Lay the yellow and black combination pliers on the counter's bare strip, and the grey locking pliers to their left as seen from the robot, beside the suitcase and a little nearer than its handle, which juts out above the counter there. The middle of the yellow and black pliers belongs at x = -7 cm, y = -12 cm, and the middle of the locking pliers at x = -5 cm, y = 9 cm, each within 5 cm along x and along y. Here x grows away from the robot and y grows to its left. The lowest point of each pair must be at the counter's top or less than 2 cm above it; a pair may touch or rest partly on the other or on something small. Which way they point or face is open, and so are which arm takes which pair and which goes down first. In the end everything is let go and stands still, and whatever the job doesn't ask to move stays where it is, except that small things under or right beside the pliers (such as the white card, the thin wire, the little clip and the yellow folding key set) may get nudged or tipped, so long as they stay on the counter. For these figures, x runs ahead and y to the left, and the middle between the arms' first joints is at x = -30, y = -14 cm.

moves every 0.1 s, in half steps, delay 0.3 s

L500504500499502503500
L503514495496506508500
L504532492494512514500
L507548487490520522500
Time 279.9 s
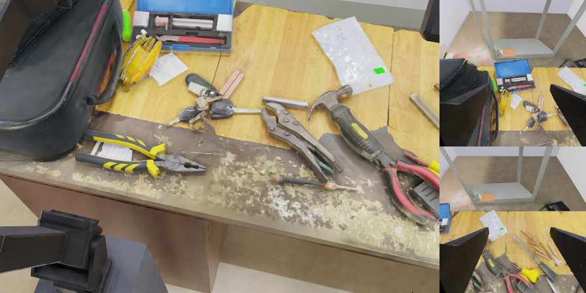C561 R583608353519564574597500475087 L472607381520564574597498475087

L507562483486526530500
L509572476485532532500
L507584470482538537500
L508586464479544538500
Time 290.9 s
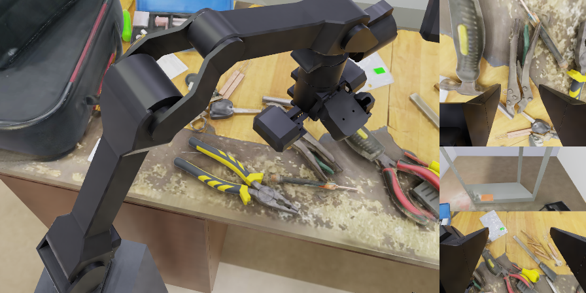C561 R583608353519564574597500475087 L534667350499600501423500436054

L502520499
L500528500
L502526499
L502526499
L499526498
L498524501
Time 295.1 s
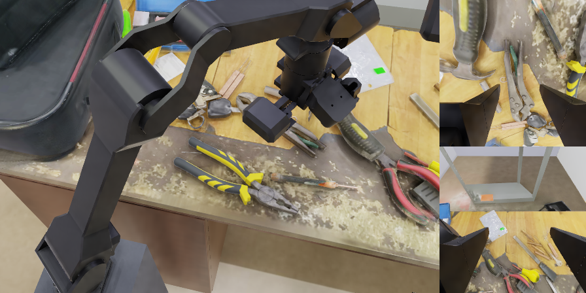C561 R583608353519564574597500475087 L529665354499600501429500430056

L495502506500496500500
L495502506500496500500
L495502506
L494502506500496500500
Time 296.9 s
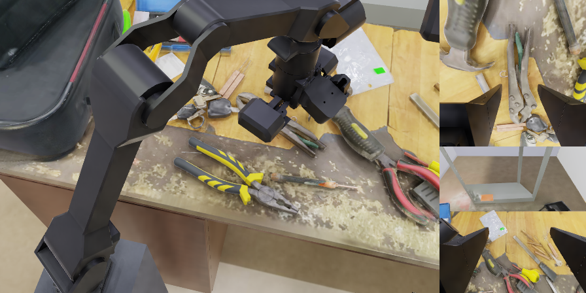C561 R583608353519564574597500475087 L527671357499600501435500424051

L499520498
L499516498
L499510498
L499506498500498500460
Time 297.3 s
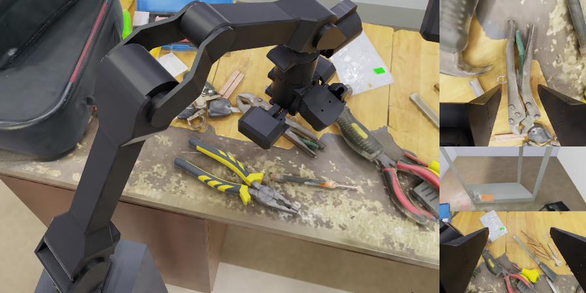C561 R583608353519564574597500475087 L527676357499600500435500424051

L500504500500498500460
L500502500500500500464
L497502499498500501469
L499502498498500501469
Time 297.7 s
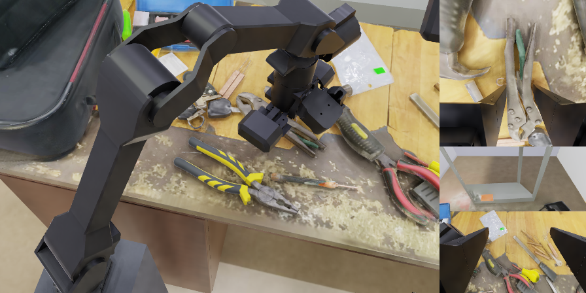C561 R583608353519564574597500475087 L527677357500600501435500424033

L499500498500500500469
L500494500
L498486501
L498478501
L501472502
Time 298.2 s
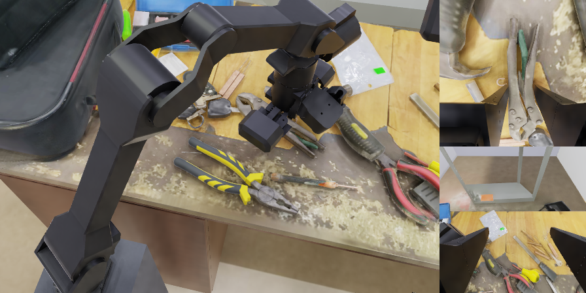C561 R583608353519564574597500475087 L527677357500600501435500424033

L501470502
L499468503
L499468503
L497470503
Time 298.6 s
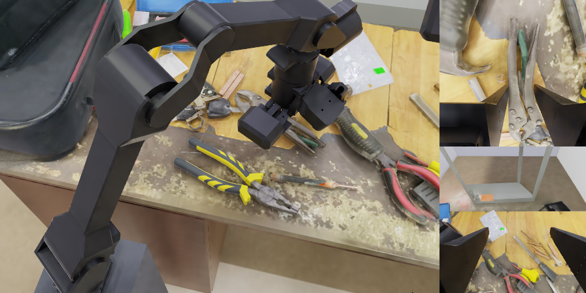C561 R583608353519564574597500475087 L526673357499600500435499424033

L497470503
L497470503
L499480503
L501490502
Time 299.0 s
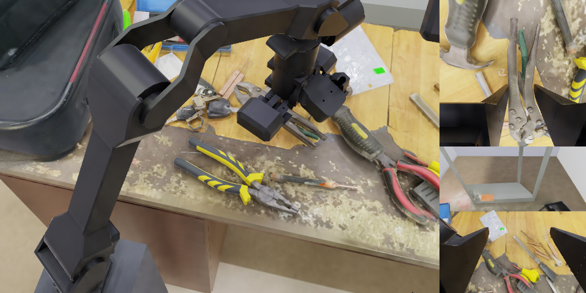C561 R583608353519564574597500475087 L526667357499600500435499424033

L501496502
L503496501
hold
hold
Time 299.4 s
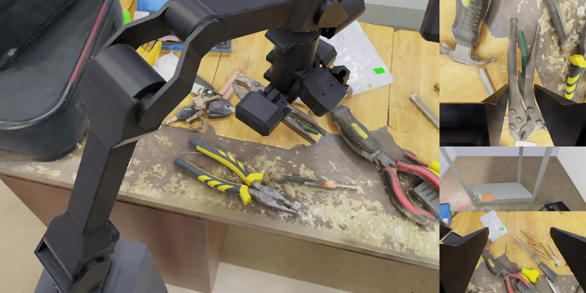C561 R583608353519564574597500475087 L525665357499600500436500424032

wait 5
L494498502
L478498505500504500490
L454496508500510500490
L433496513501516502490
L418496511501520502490
L406498507501522502490
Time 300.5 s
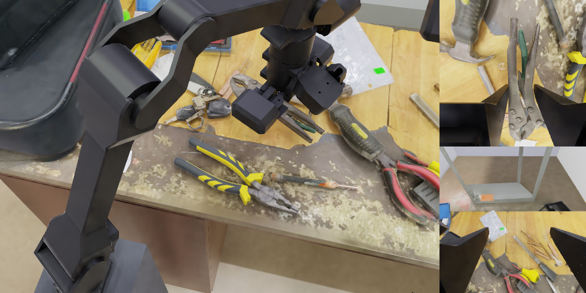C561 R583608353519564574597500475087 L521664358500600500433500426032

L395502500501526502490
L390504491501528502490
L390508482501528502490
L395512474501526502490
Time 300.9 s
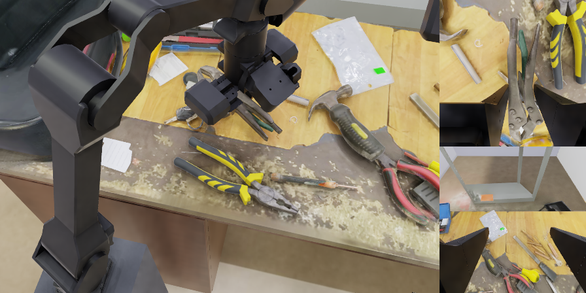C561 R583608353519564574597500475087 L503663359499600500423500437032

L404516468501526502490
L413518464500524500490
L426518465500522500490
L442516468500518500490
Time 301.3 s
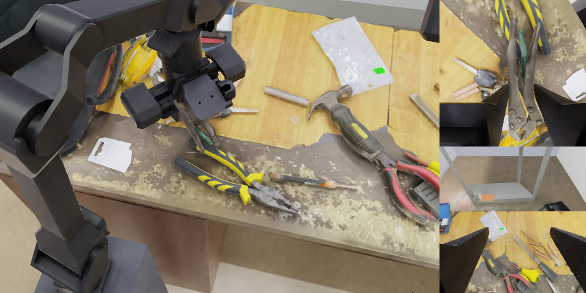C561 R583608353519564574597500475087 L482665355499600500412499452032

L461514475501514502490
L476510484501508502490
L491506492
hold
